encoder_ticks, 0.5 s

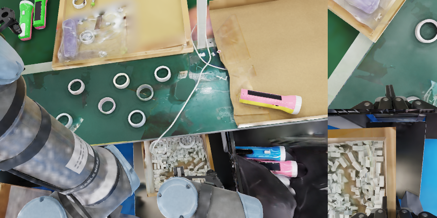R joints 1 -109 -142 -14 81 158, 169 80 -53, 16 7 -99, -91 -38 -17, 12. L joints -33 -97 -116 -58 90 91, 374 636 123, 0 0 -100, -56 -83 0, 1. Camera 87 2 763, 35 23 -91, 27 -95 -13
2059,802,431,1884,2969,3842,12,1673,949,732,1392,3070,3079,1

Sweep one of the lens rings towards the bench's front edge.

2045,796,442,1879,2971,3827,0,1673,949,732,1392,3070,3079,0
